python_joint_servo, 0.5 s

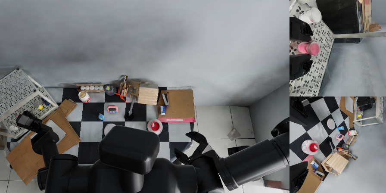R joints 38 -123 52 -141 -27 -42 -39, 169 -200 286, 52 63 -57, 77 -64 0, 82. L joints 1 23 22 -59 40 -5 28, 335 733 62, 38 82 -43, 91 -41 1, 27. Camera 41 -38 1322, 33 1 -95, 0 -100 -1
right.servo_j([0.667, -2.148, 0.903, -2.467, -0.479, -0.727, -0.682])
right.gripper.move(0.082)
left.servo_j([0.014, 0.404, 0.379, -1.022, 0.705, -0.095, 0.481])
left.gripper.move(0.027)

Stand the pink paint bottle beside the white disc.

left.servo_j([0.213, 0.358, 0.396, -1.383, 0.742, 0.007, 0.624])
left.gripper.move(0.020)
